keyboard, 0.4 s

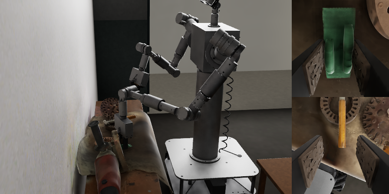R -77 700 1950, -30 94 -17, -49 1 87, 39. L -118 865 1601, 0 100 0, -45 0 89, 29. Camera 888, 0 34 94, 100 0 0

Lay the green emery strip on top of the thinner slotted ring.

R> x1 L> d1 r36 x5
